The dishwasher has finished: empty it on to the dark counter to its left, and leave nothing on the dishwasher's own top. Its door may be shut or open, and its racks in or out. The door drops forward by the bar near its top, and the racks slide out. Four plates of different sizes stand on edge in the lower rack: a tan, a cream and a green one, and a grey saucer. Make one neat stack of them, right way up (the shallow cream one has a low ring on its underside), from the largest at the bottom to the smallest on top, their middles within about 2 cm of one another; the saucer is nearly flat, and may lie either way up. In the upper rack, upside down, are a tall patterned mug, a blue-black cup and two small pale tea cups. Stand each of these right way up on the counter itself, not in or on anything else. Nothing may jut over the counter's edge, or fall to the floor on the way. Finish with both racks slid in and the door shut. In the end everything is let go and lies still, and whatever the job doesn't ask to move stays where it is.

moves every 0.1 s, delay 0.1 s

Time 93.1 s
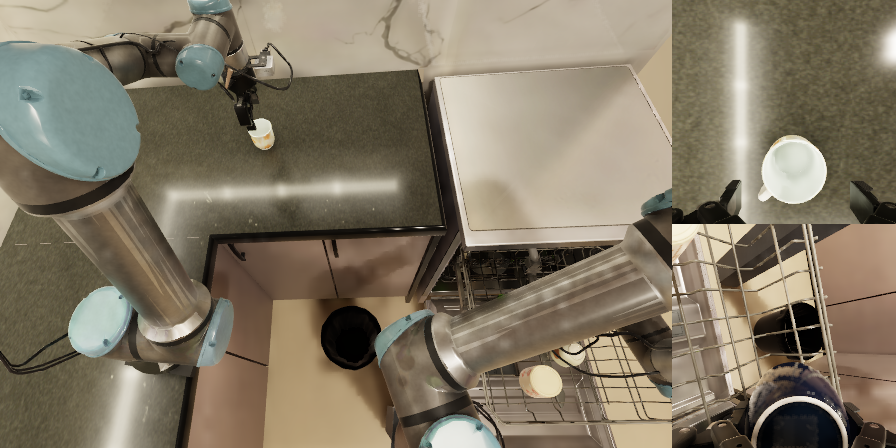C564 R595747303430570512433429523074 L432676417500600500500500400088

R421425500498521536490
R425417504497523537490
R423405508496526542490
R425394513495528545490
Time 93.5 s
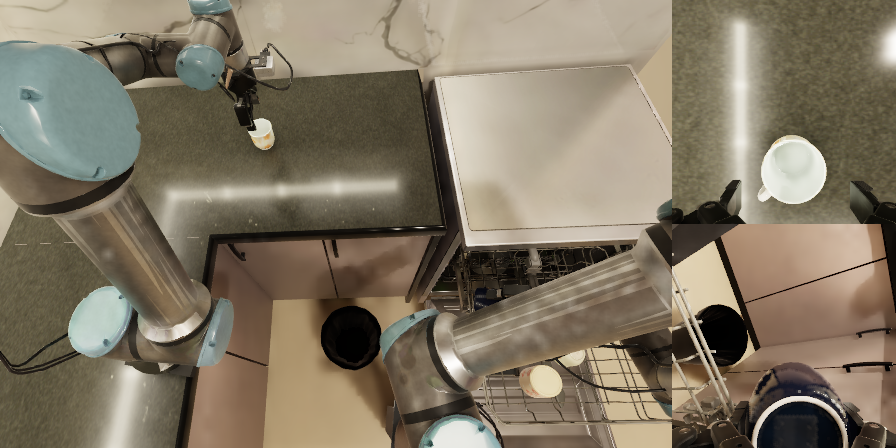C564 R577731304416549524459415532074 L432677417500600500500500400088

R432388517494530547490
R442386520492530547490
R453388522491530547490
R464393524490529545490
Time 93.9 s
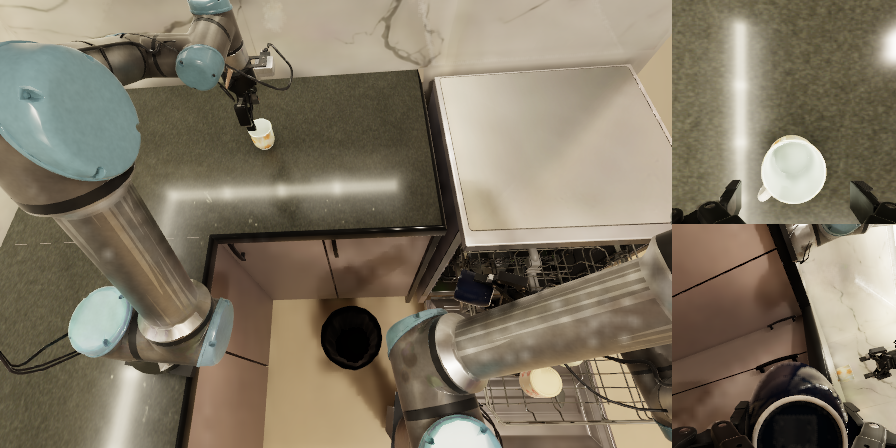C564 R560704308412517544503408540074 L432677417500600500500500400088

R473400524490528544490
R482409523490526541490
R489418522490524539490
R495429520490522536490
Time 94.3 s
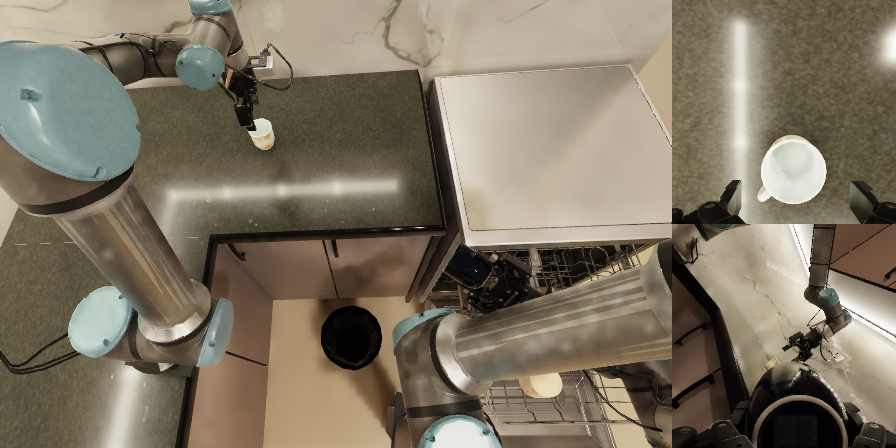C564 R552677314426487566549422540074 L432677417500600500500500400088

R499439518490519533490
R502449516491516529490
R503459513492513524490
R504469510494511519490
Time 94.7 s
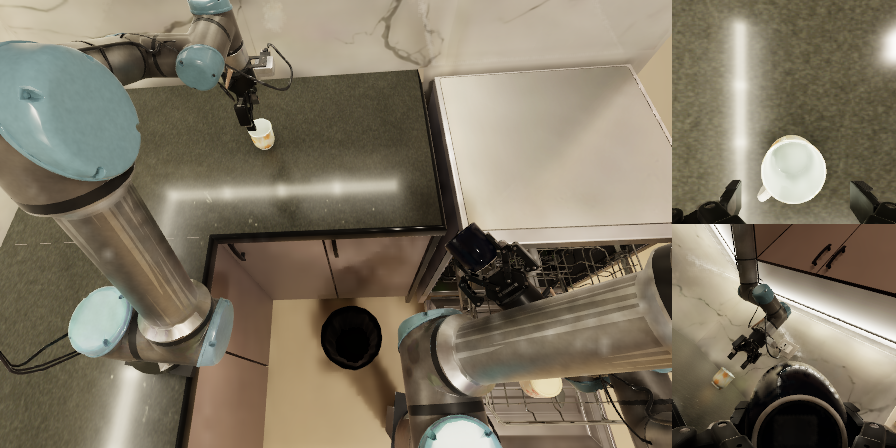C564 R552663318442475577573441535074 L432677417500600500500500400088

R503479507496508514490
R502487504497505509490
R501493502498503506490
R501496501499501503490
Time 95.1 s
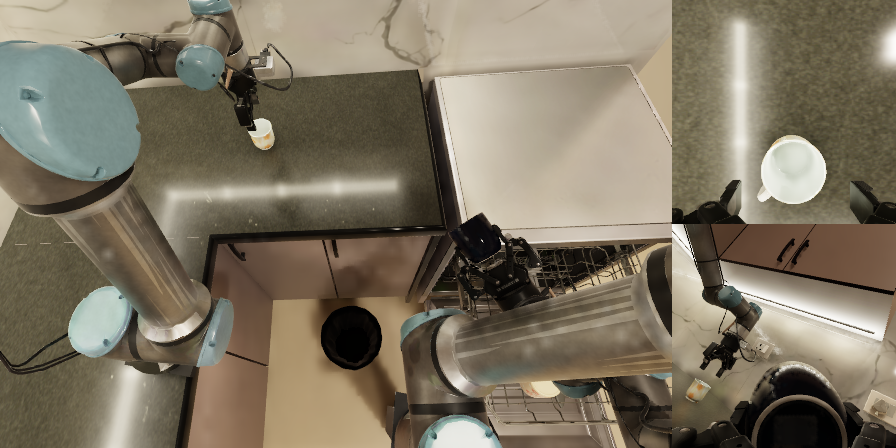C564 R553658320449471581580450532074 L432677417500600500500500400088

R501498501
hold
hold
hold
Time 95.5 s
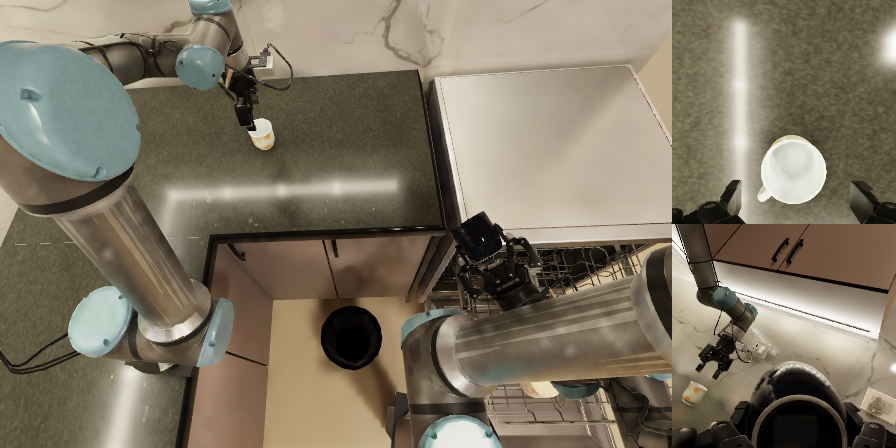C564 R553657320451471582582452532074 L432677417500600500500500400088

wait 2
L505501498499501499500
L521503492496506496500
L545506482492512491500
L574508468487520485500
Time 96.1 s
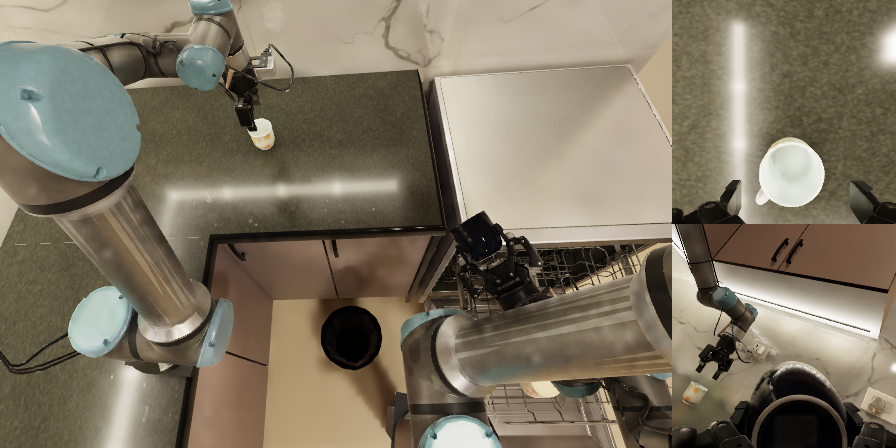C564 R553657320451471582582452532074 L435677416502600498498498400088

L602508452483527479500
L626505434478533472500
L603503444482527477500
L614497431480529473500
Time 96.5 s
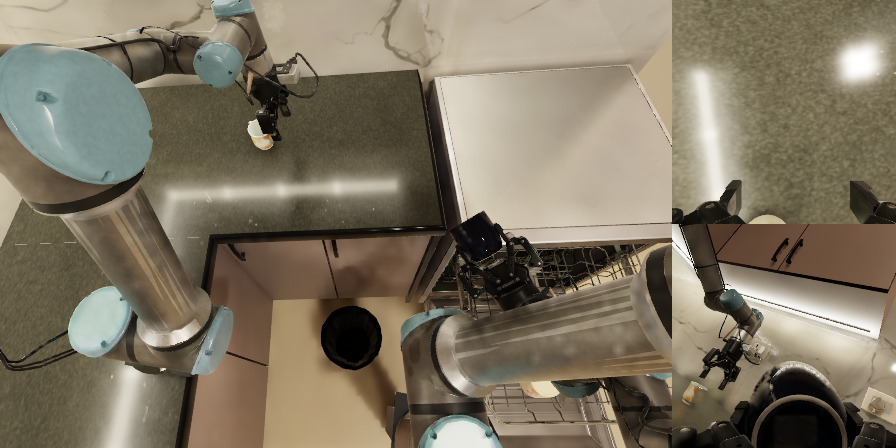C564 R553657320451471582582452532074 L459679403517597481474486405088

L624489418478530470500
L600489432482524475500
L612481418479525471500
L581484438484518478500
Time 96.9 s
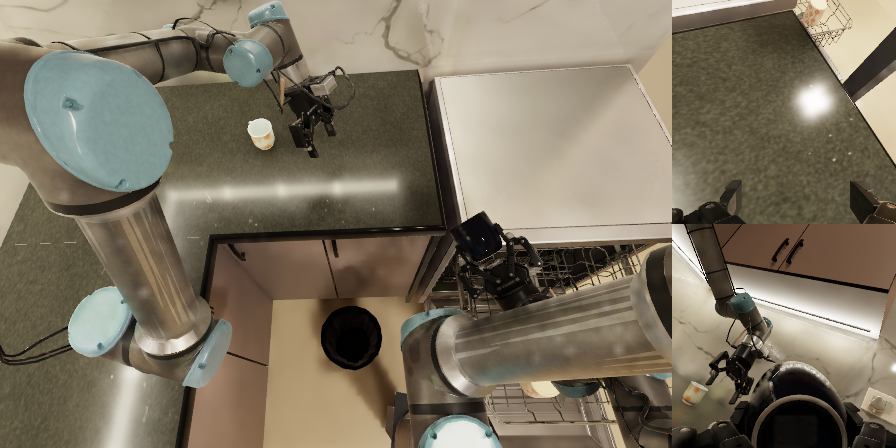C564 R553657320450471582582452532074 L485677385530586460449479417088

L594476424481520474500
L604468412479520470500
L585473428482516475500
L592466420480515472500
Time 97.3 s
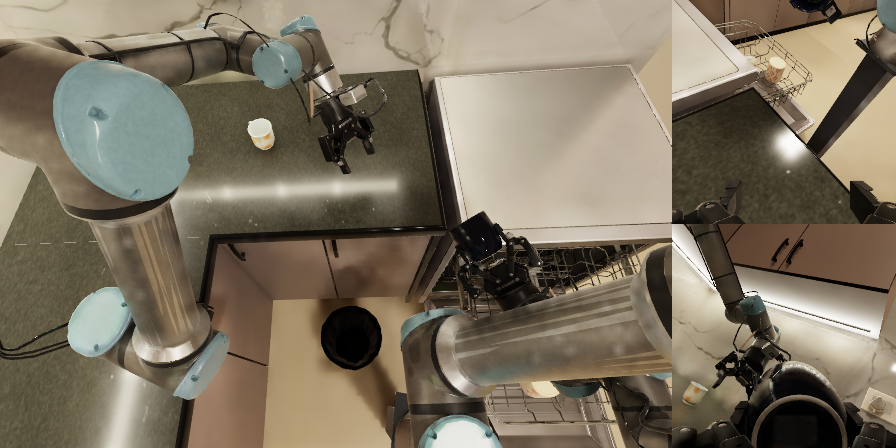C564 R553657320450471582582452532074 L505673369538573443434479428088

L593462418480513472500
L573469435484509478500
L575466433484508478500
L572467436484506479500
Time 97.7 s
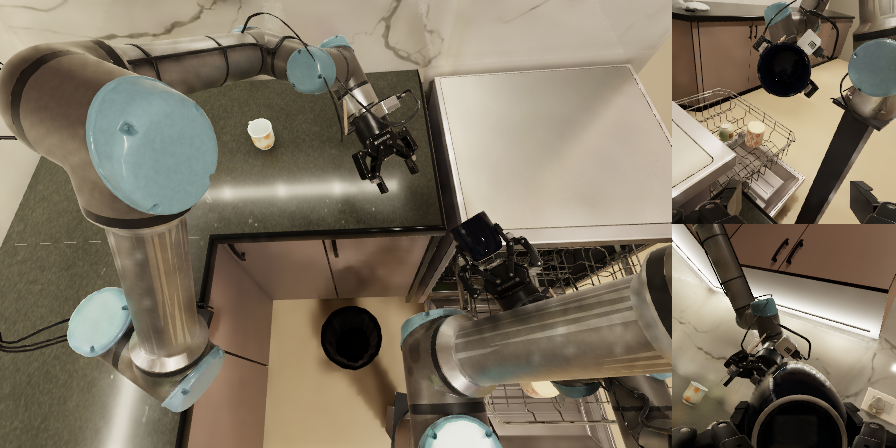C564 R553657320451471582582452532074 L525664350545553428422484440088

L569467439485504480500
L561471446486503482500
L547478459490501487500
L531485474493501491500
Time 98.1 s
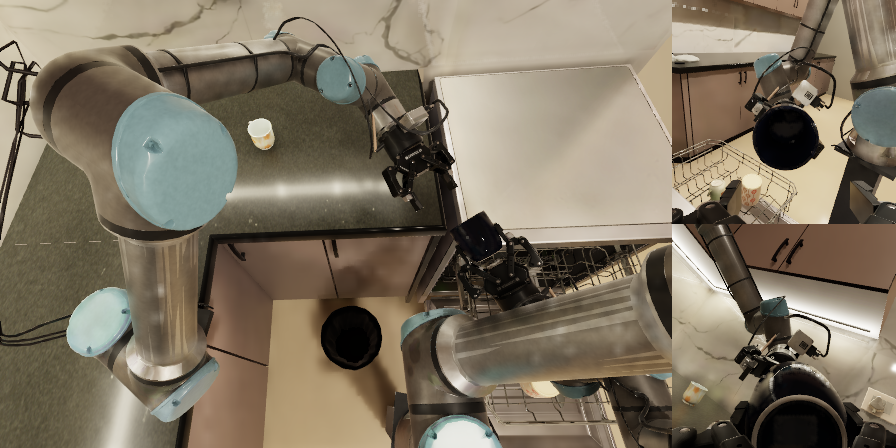C564 R553657320451471582582452532074 L541657335549535420417489445088

L518492485496500495500
L510496493498500497500
L505498497
L502499499
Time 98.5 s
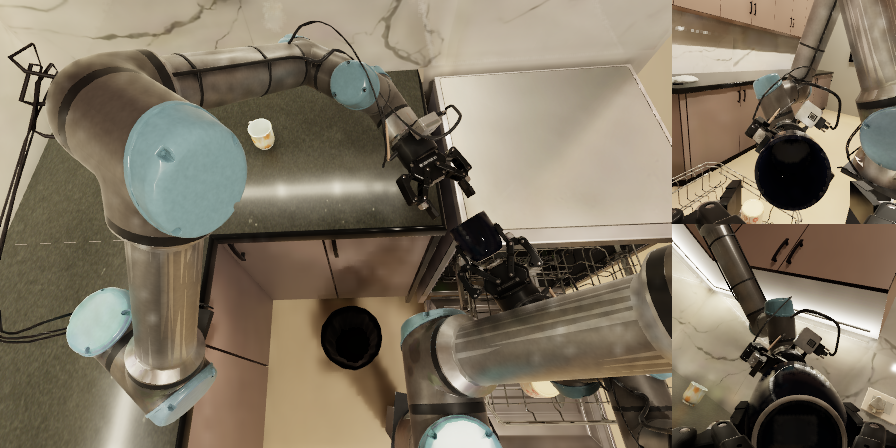C564 R553657320451471582582452532074 L547654330550529418416491446088

hold
hold
hold
L503501496
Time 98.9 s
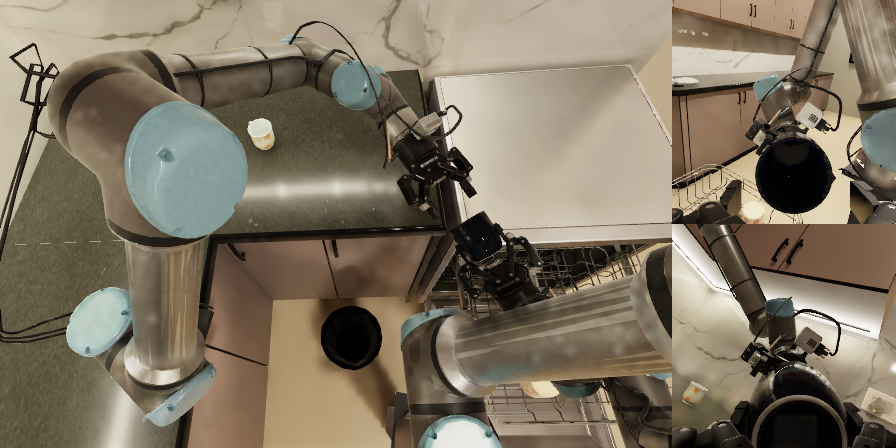C564 R553657320451471582582452532074 L547654329550528418416492446088

L506502492
L508503488499500500500
L506503489
L506503488
L506504489
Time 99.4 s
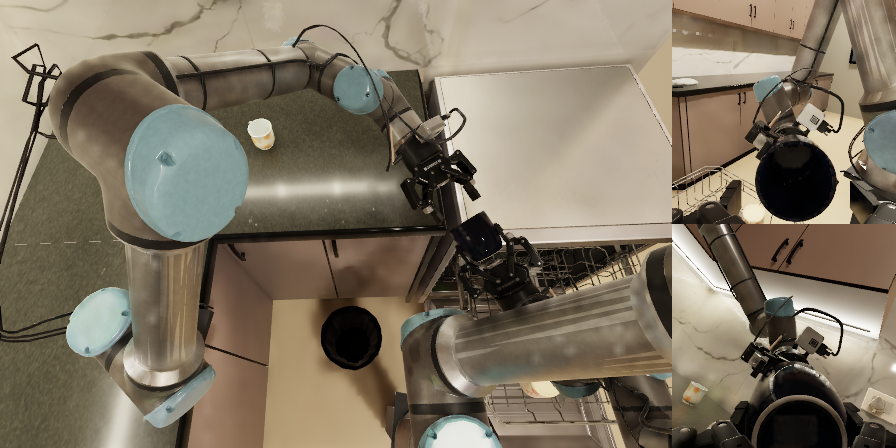C564 R553657320451471582582452532074 L549654327550528418416492446088

L506504488
L506504489
L506504489
L505504490
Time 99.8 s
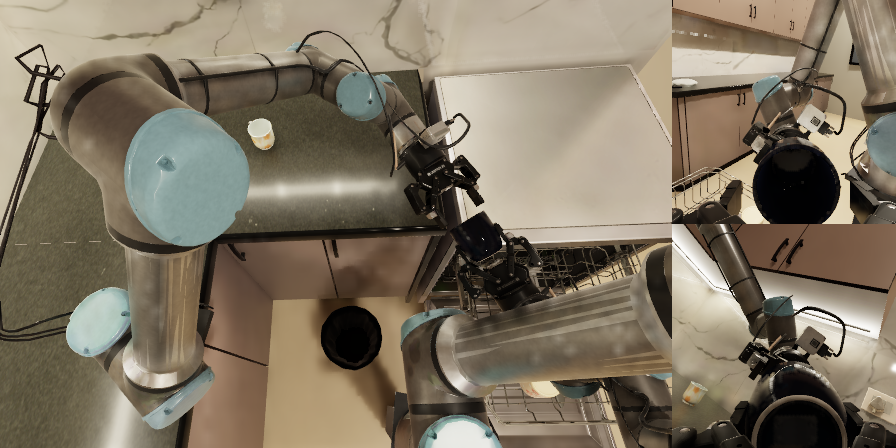C564 R553657320451471582582452532074 L550655325550528418416492446088

L505504491
L504503492
L504503492
L503503493
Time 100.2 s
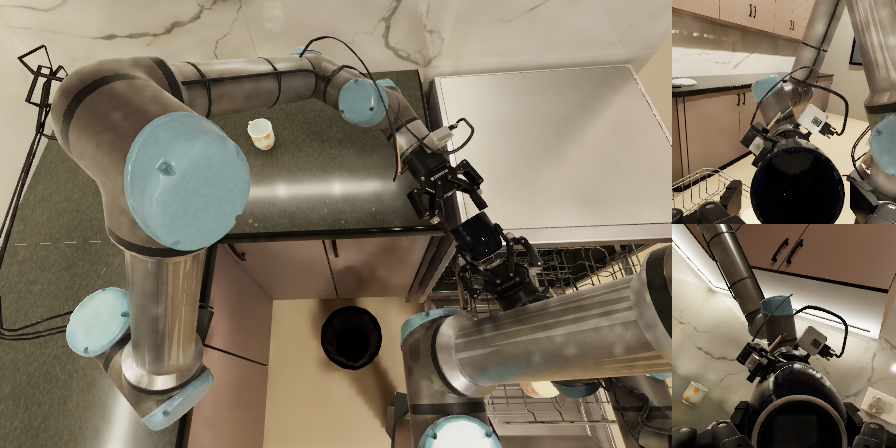C564 R553657320451471582582452532074 L552656322550528418416492446088

L503502494
L502502494
L502502495
L502502495
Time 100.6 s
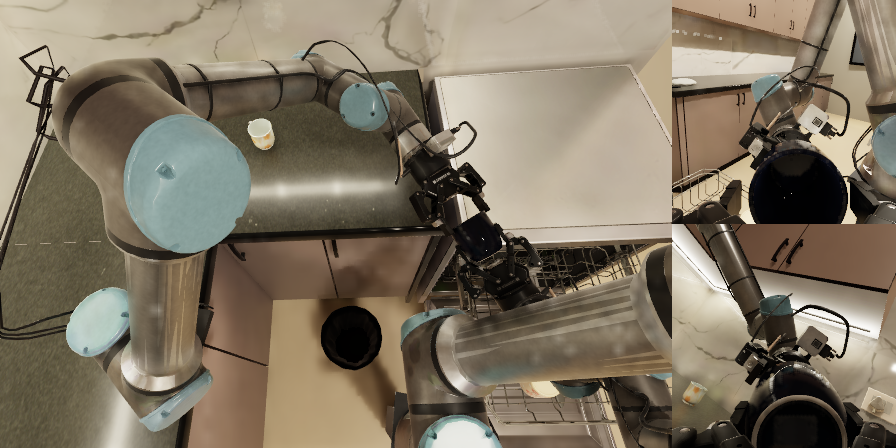C564 R553657320451471582582452532074 L553656321550528418416492446088

L502502496
L501502496
L501502496
L501502496
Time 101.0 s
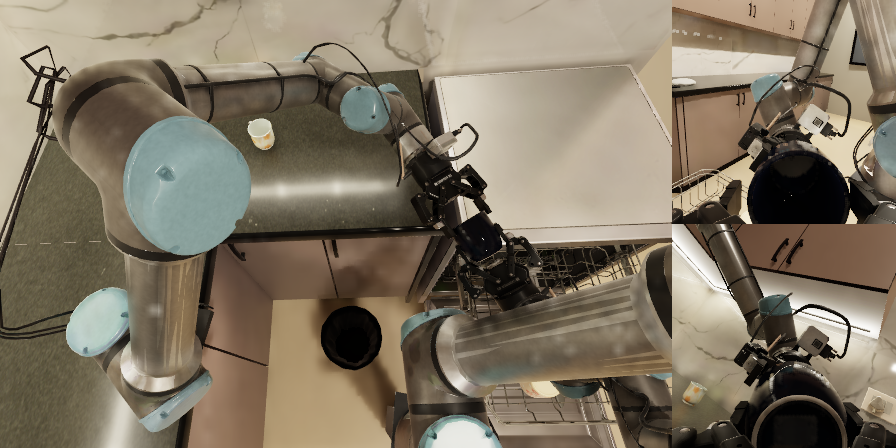C564 R553657320451471582582452532074 L553656320550528418416492446088

L501502496
L502501496
L502501496
L502501496
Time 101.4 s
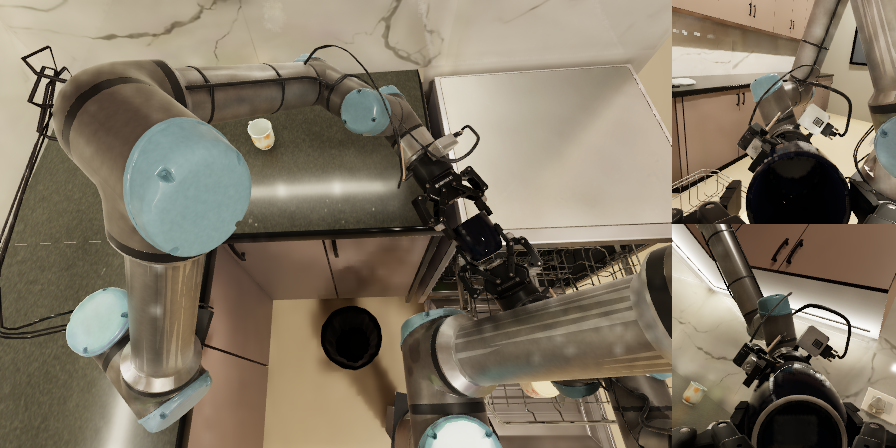C564 R553657320451471582582452532074 L554657319550528418416492446088

L501502496
L501502497
L500502498
L500501498
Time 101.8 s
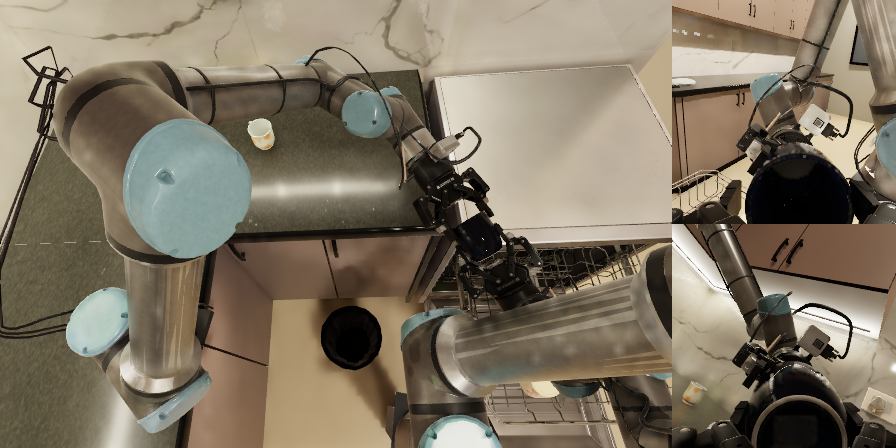C564 R553657320451471582582452532074 L554657319550528418416492446088

hold
hold
L499501499499500500460
L499500500499500500460
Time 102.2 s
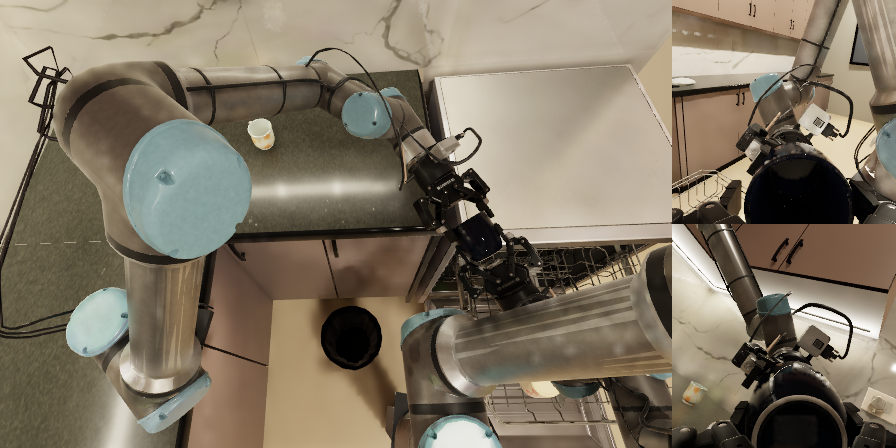C564 R553657320451471582582452532074 L554657318550528418416491446088

L499500500500500500460
hold
L500500501500500499460
L500500501500500500460
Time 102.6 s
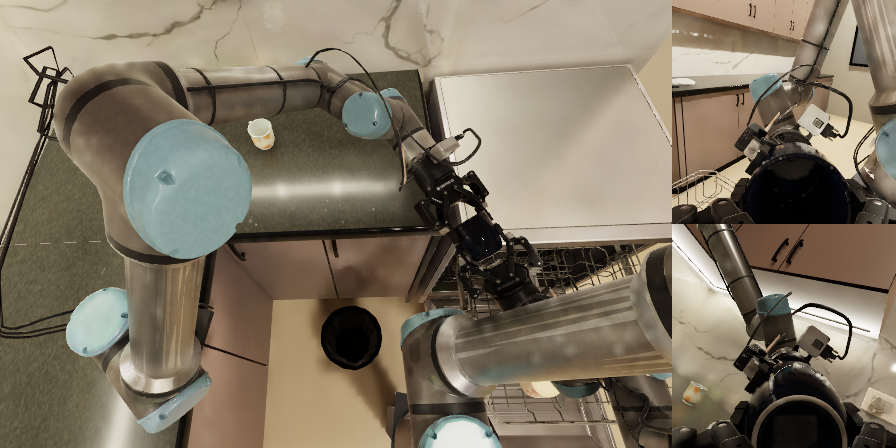C564 R553657320450471582582452532074 L554657318550527418416491446076

L500500501500500500460
hold
hold
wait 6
R500500500500500500514
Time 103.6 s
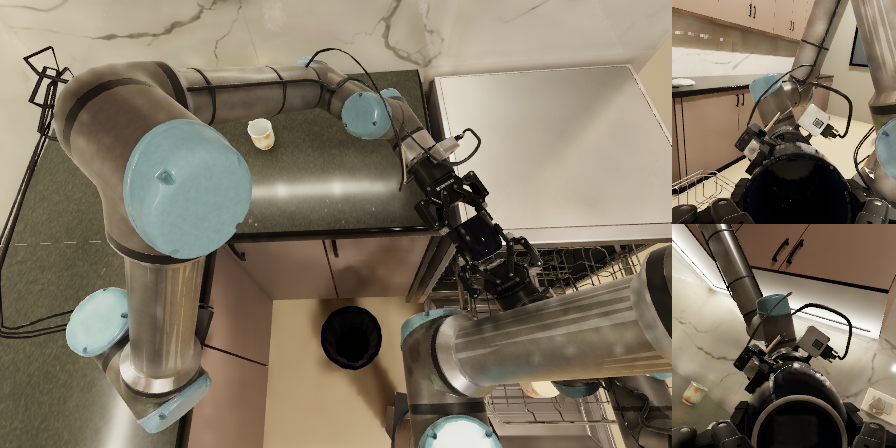C564 R553657320450471582582452532074 L554657318550527418416491446076

R500500500500500500514
R500500500500500500514
R500500500500500500514
R500500500500500500511
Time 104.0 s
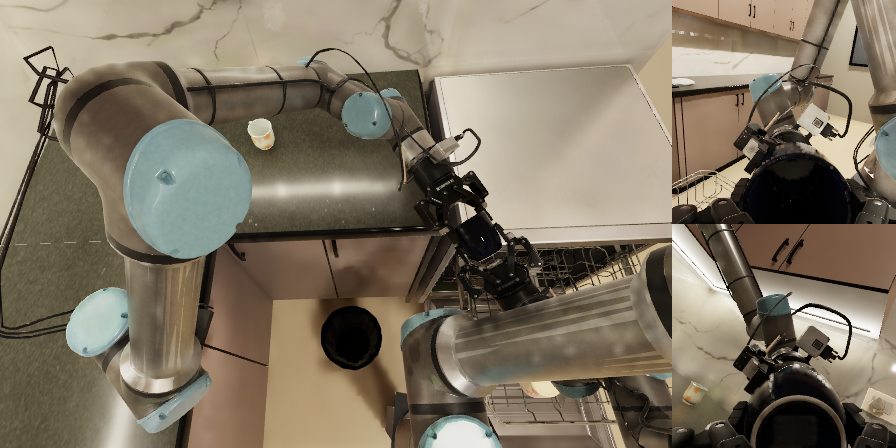C564 R553657320450471582582452532082 L554657318550527418416491446076

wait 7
R501501498 L498499502
R502501496 L497498504
R503502494 L496498506
R504502493 L495497507
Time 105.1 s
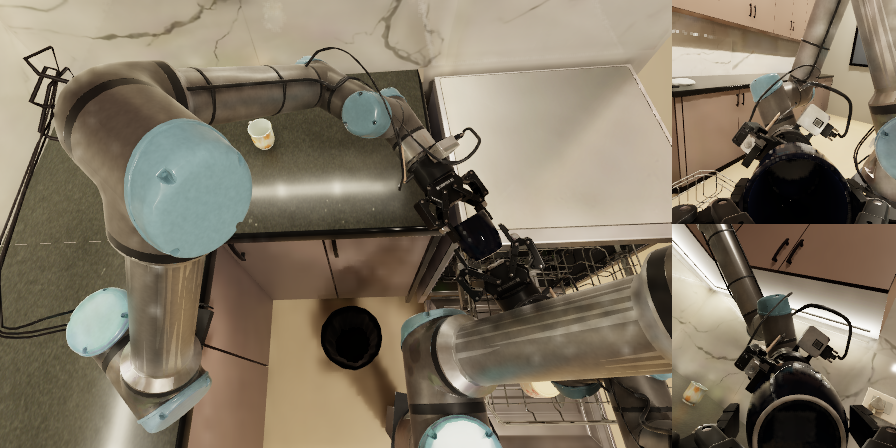C564 R554657320450471582582452532088 L554657319550527418416491446076

R504503493 L495497507
R504503493 L495497507
R503502494 L495498507
R503502494 L496498506
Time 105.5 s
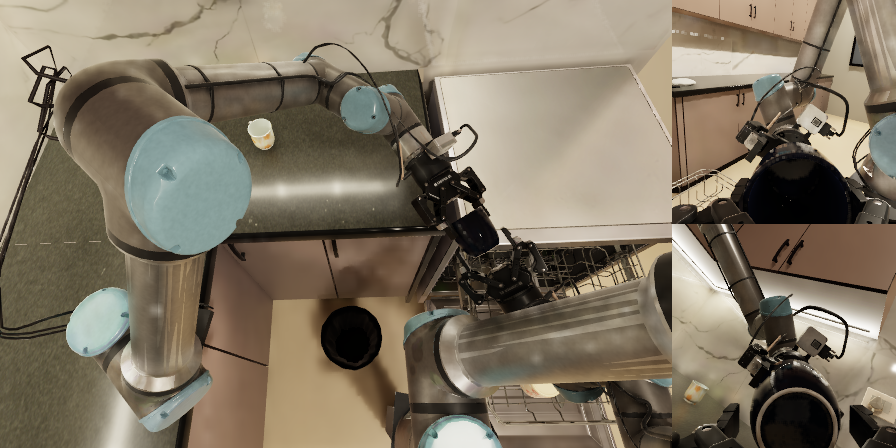C564 R554658318450471582581452532088 L553656320550527418416491446076

R503502495 L496498506
R502502495 L496498505
R502502496 L497498505
R502502496 L497498504
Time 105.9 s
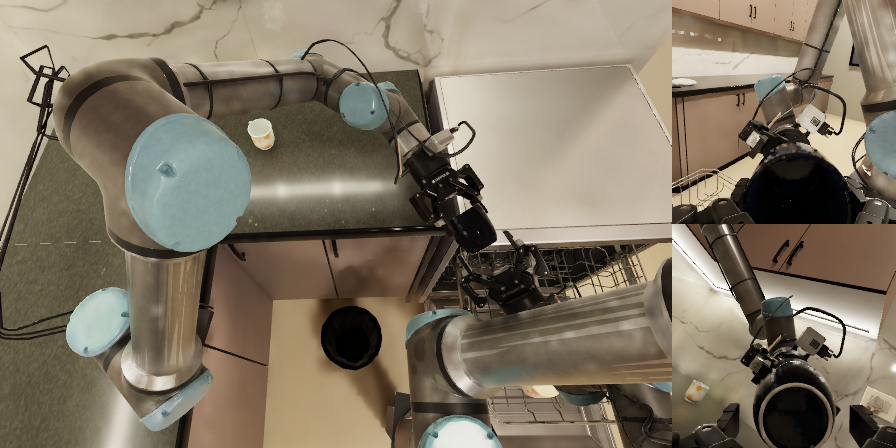C564 R555658317450471582581452532088 L552656322550527418416491446076

R502501497 L497498504
R502501497 L497499504
R502501497 L497499504
R502501497 L497499504
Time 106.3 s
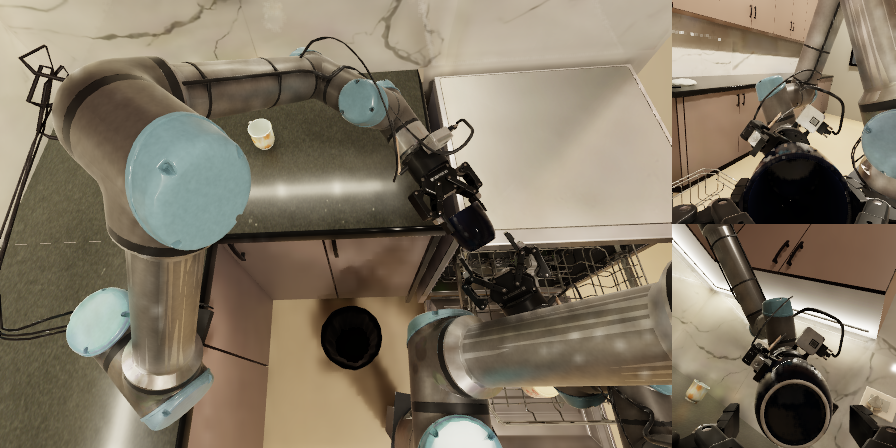C564 R556659316450471582581452532088 L551656323550527418416491446076

R502501496 L497499503
R502502496 L497499503
R501502496 L497498503
R501502497 L498498504
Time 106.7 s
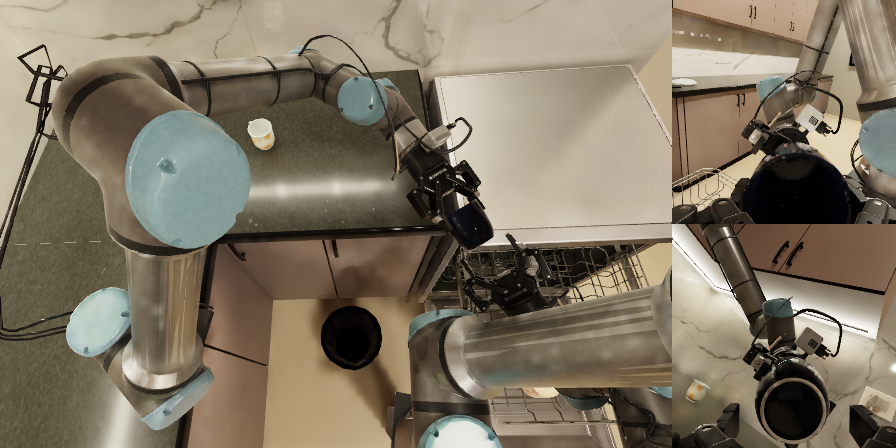C564 R556659315450471582581452532088 L551655323550527418416491446076

R501501497 L498498503
R501501498 L498499503
L499499502
hold
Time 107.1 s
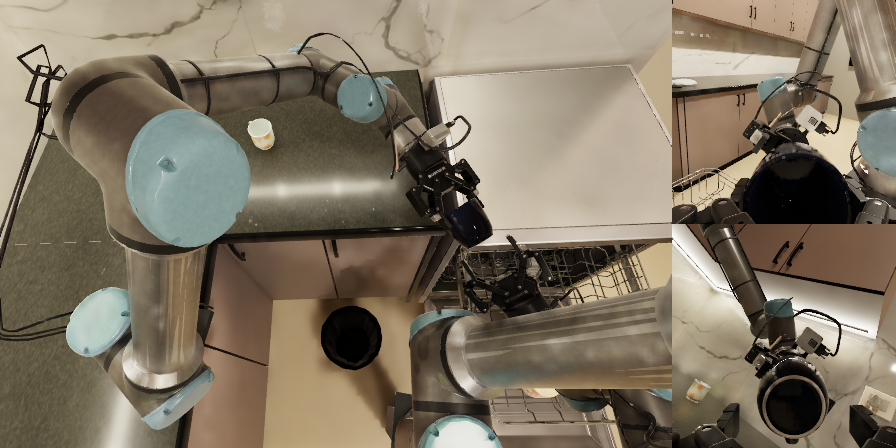C564 R557659315450471582581452532088 L550655324550527418416491446076

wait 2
L496501502501501500490
L486505508503501502490
L470511517507501505490
L450518529512500509490
L430526541517499514490
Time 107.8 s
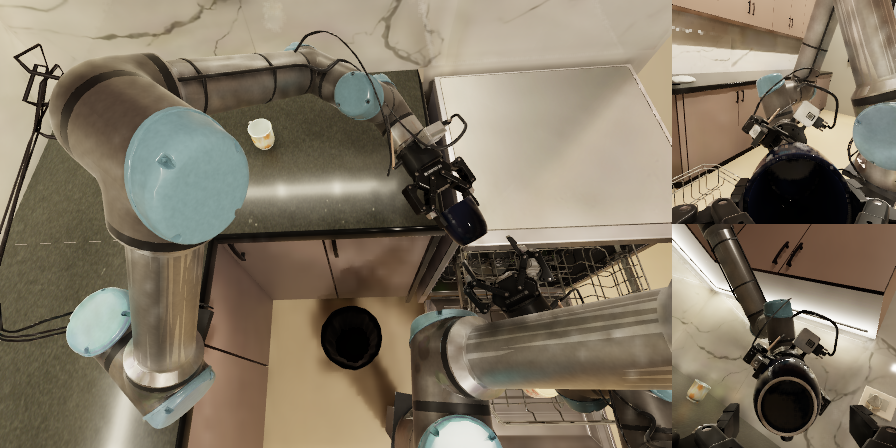C564 R557659314450471582582452532088 L547656326549530418416491446076

L410534553521497519490
L392541564526494524490
L412534552521495519490
L401537560523492523490
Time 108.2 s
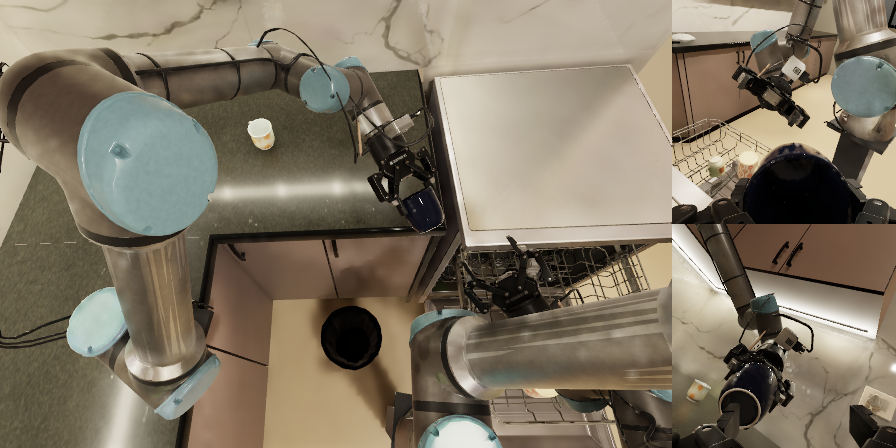C564 R557659314450471582582452532088 L528664339545549426418489443076

L389539567526488526490
L409531554521489522490
L393532562524485526490
L380531566527480529490
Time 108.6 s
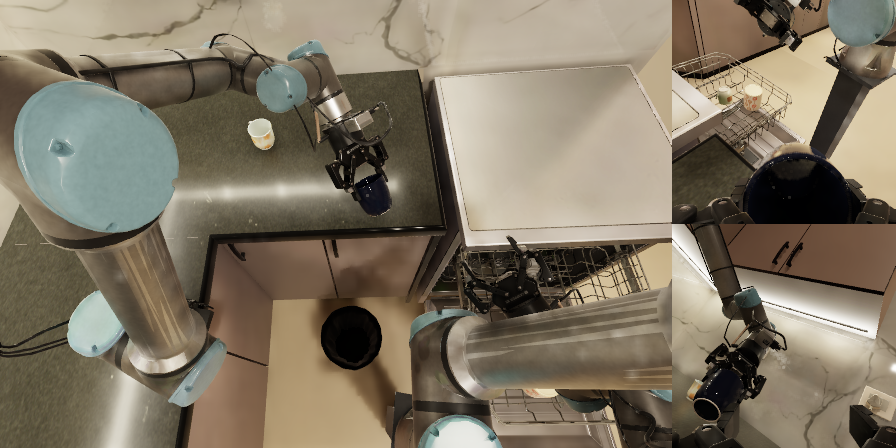C564 R557659314450471582582452532088 L504673354539571441425487435076

L402524553522483524490
L388521557524479527490
L379517556525476529490
L403512544520480523490
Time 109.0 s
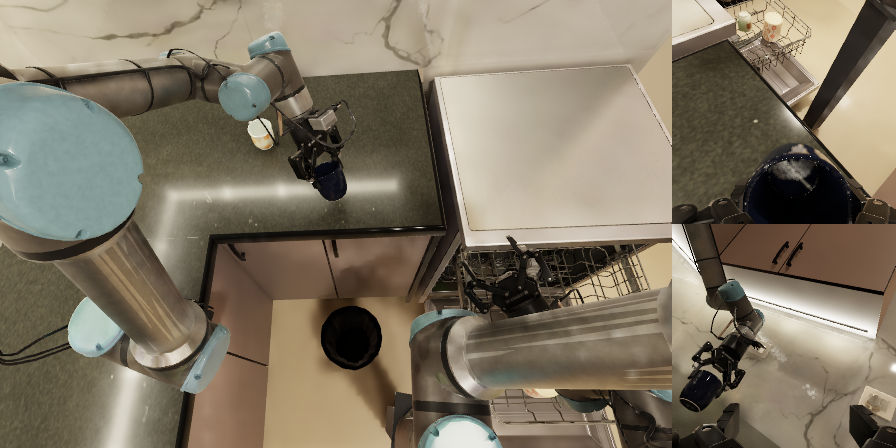C564 R557659314450471582582452532088 L479679369529588463439487422076

L395508543521478524490
L395503538520477523490
L395499534520476523490
L404497528518478521490
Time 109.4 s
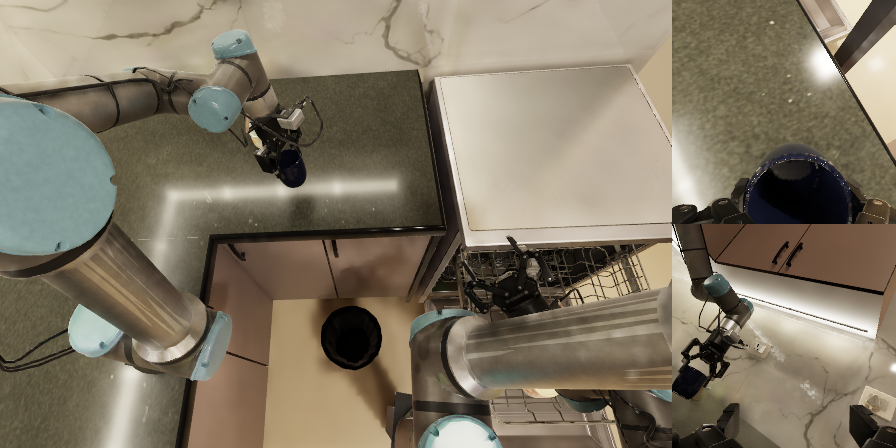C564 R557659314451471582582452532088 L451682382513598486459493409076

L425496520514482516490
L450496512510488511490
L471497506506493506490
L485498503503496503490
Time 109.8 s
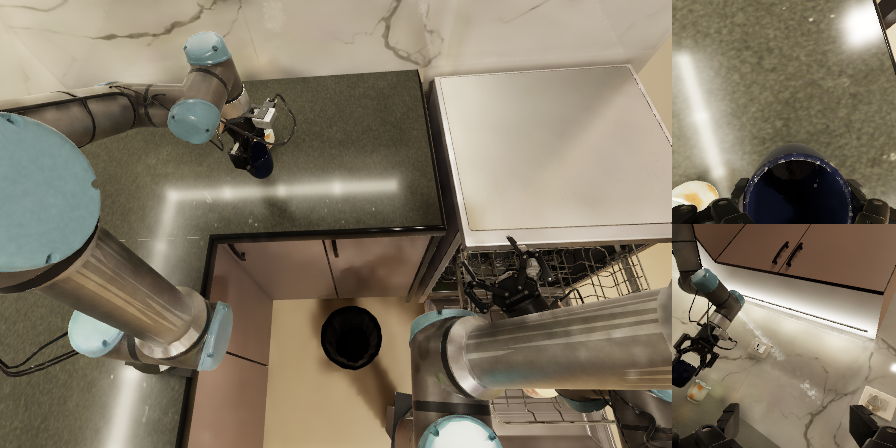C564 R557659314451471582582452532088 L435681387502600498472498404076

L493499501
L497500500
hold
hold
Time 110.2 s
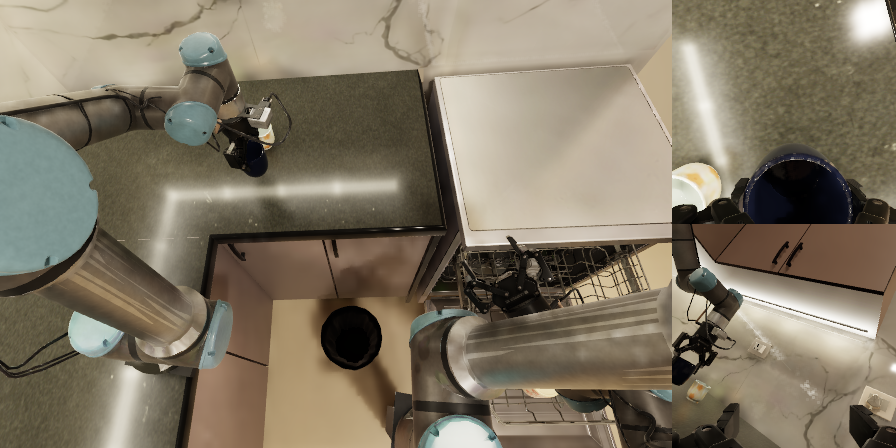C564 R557659314450471582582452532088 L432681387500600500474500403076

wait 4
R500501500
R500505498500499498500
R499512496500497494500
R499521493501494490500
R500531489501491486500
R502542486501488481500
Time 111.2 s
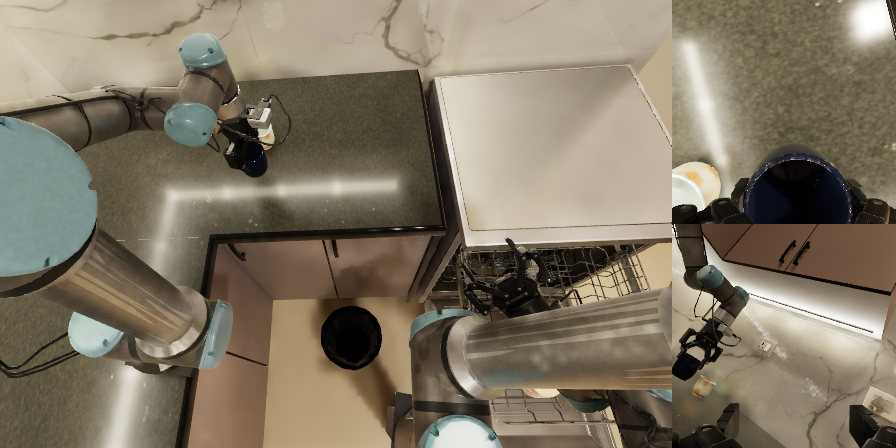C564 R556662314447473581579448534088 L432681387500600500474500403076

R504552482501486477500
R508563479500484474500
R513574475499482470500
R520584472497480467500
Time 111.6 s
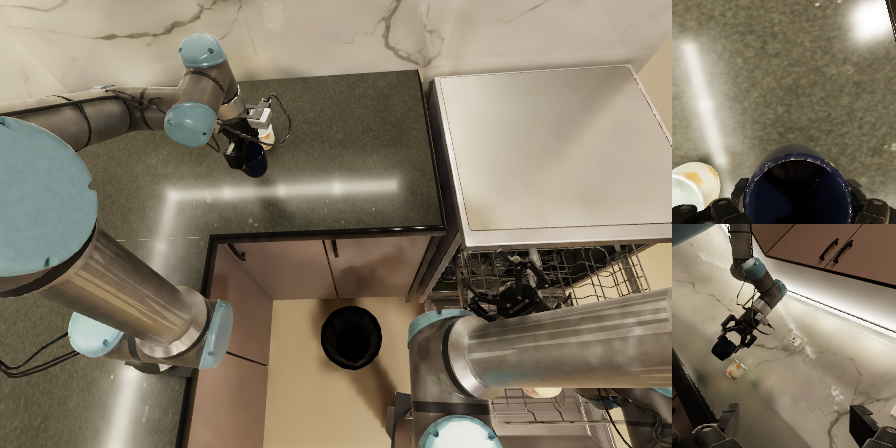C564 R557675309433485573561433543088 L432681387500600500474500403076

R529593470496479465500
R538601467494478462500
R549607466493478460500
R560610464491478459500
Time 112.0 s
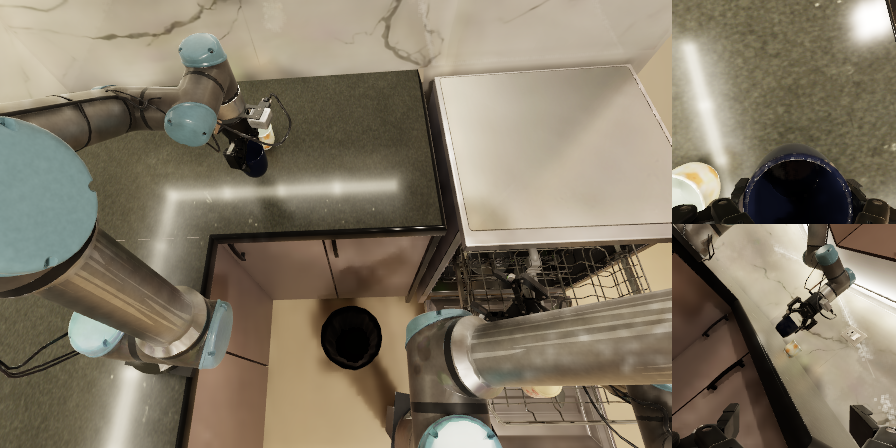C564 R563695303422507562534422553088 L432681387500600500474500403076

R572611464489479458500
R559585473491484468500
R567582473490485467500
R576580473489486466500
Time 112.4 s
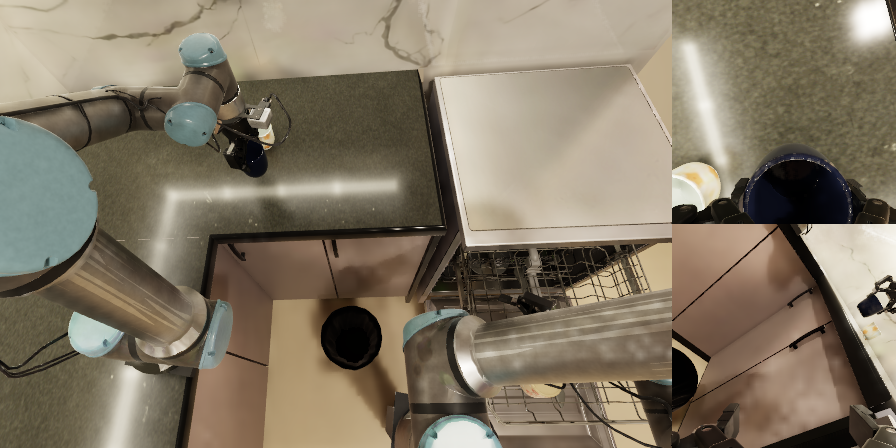C564 R579722293420541544495422563088 L432681387500600500474500403076

R589583472487486463500
R600582471486487461500
R580562478489490470500
R583556479489491470500
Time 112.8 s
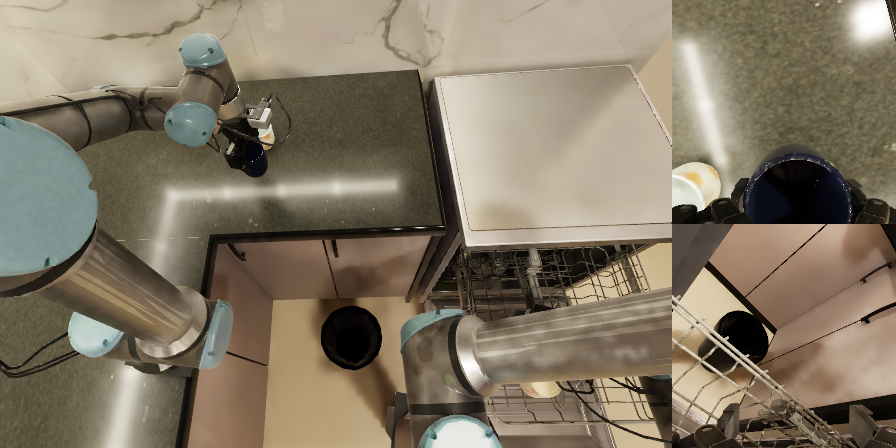C564 R596739287430564532469433568088 L432681387500600500474500403076

R585550481489492470500
R591547481488493468500
R594543482488494468500
R591536483488495469500
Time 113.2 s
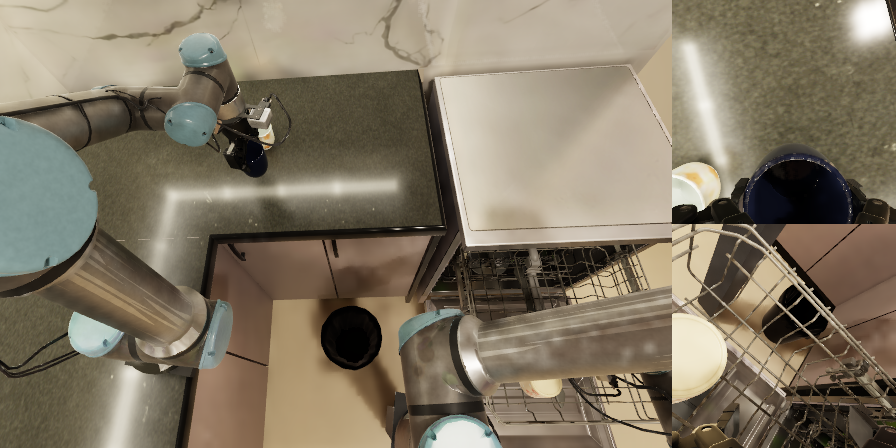C564 R620753281450585518447454571088 L432681387500600500474500403076

R583529486489497472500
R572522488491498476500
R558516491493499481500
R542510494495499487500
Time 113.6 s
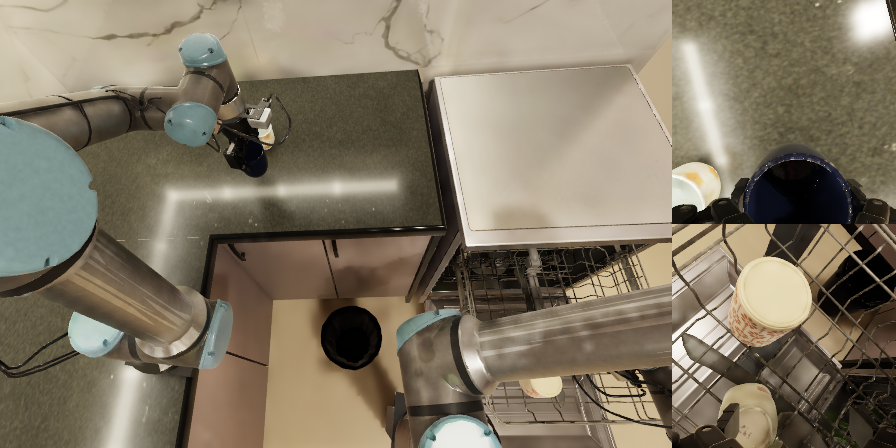C564 R637759278468594510437471572088 L432681387500600500474500403076

R526506496497500492500
R514504498498500495500
R507503499
R503502499
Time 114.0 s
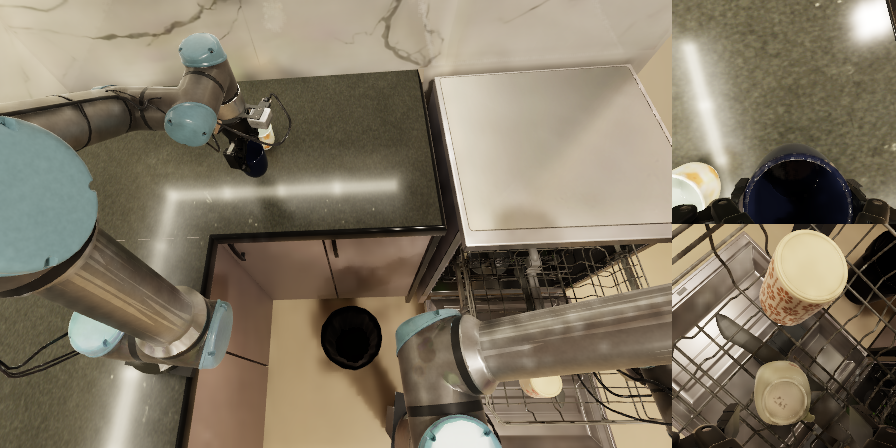C564 R646761276477597506434480573088 L432681387500600500474500403076

R501502499
hold
hold
hold
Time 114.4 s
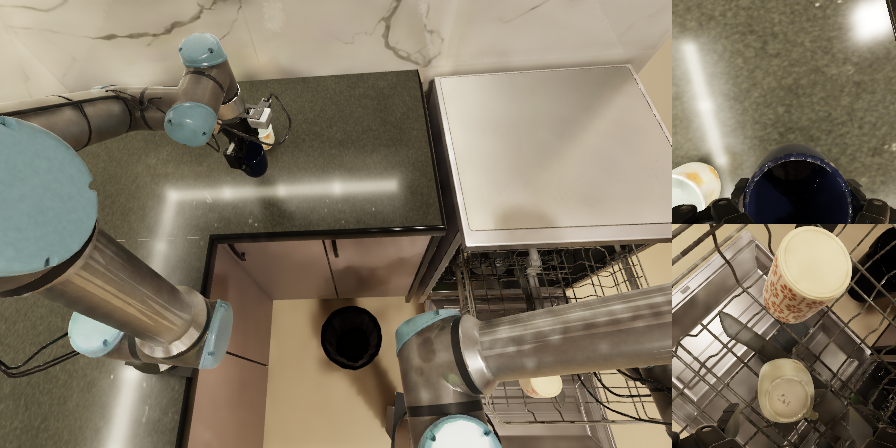C564 R646761276478597506434481573088 L432681387500600500474500403076

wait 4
R500502500499499500500 L500505500
R500505500498498499500 L500511500
R500510501497497498500 L500517500
R500514501496497497500 L500522499
R500517501496497496500 L500523499
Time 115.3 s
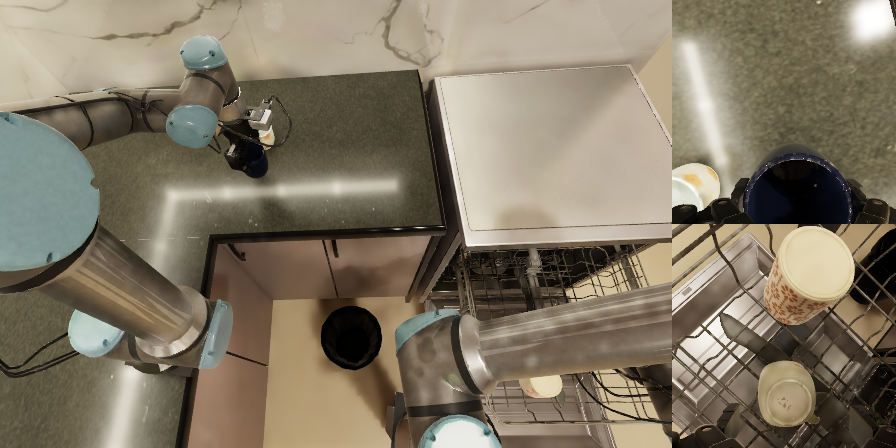C564 R646763276478597504434482573088 L432683387500600500474500403076

R500517501496497496500 L500523499
R500517501496497496500 L500522499
R499514501497498497500 L500519499
R499514501498498498500 L500513499
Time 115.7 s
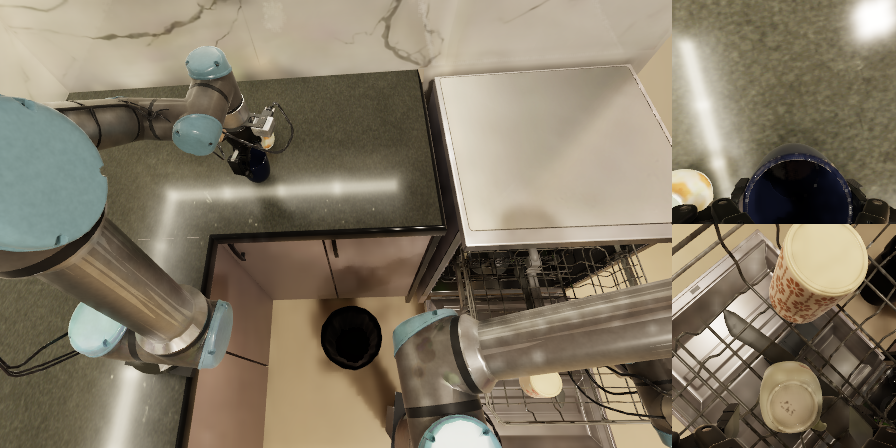C564 R645767276481598500431487571088 L432689387500600500474500403076

R499513501 L500509499
R499513501 L500505499
R499512501 L500503499
R499512501
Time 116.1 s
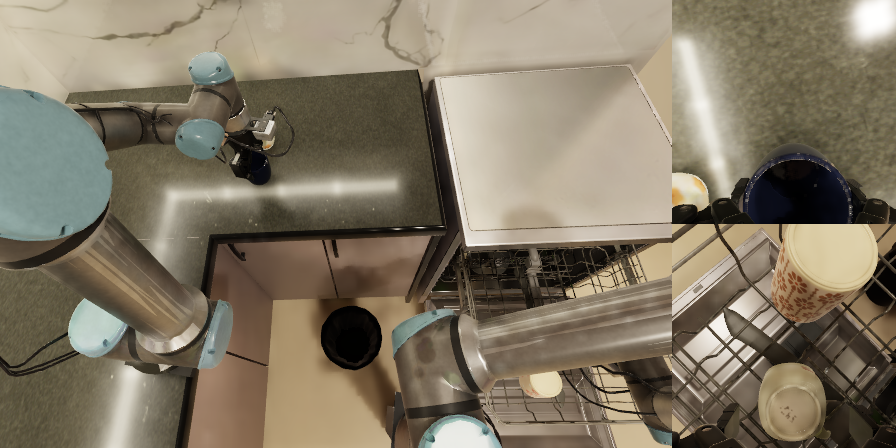C564 R645770276482598499431488571088 L432690387500600500474500403076

R499511500
R499510500
R500509500
R500508500
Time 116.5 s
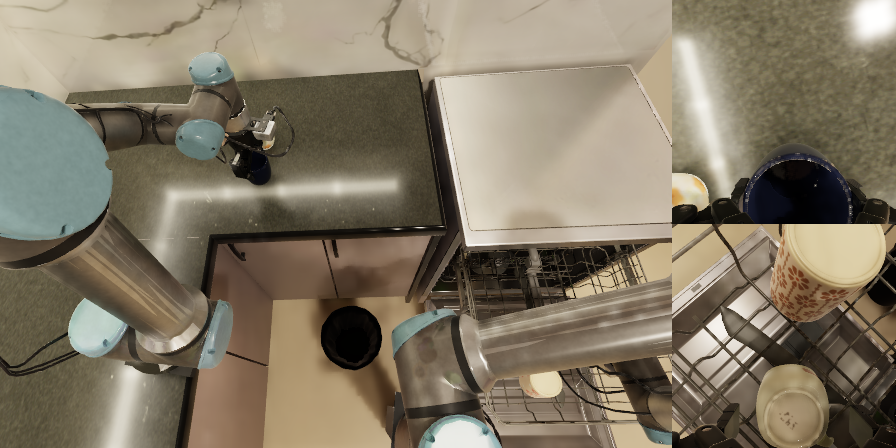C564 R644773276482598499430488571088 L432690387500600500474500403076

R500507501
R500506501
R500505501
R500505501
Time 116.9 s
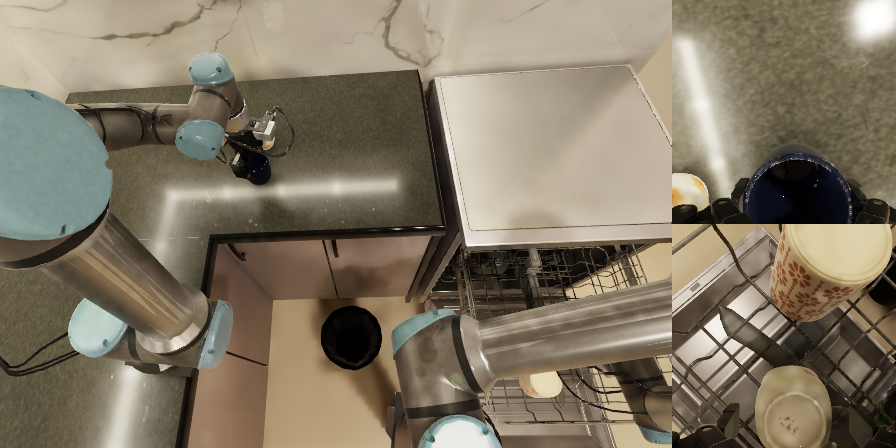C564 R644775276482598499430488571088 L432691387500600500474500403076

R500505500
R500504500
R501504500
R501504500
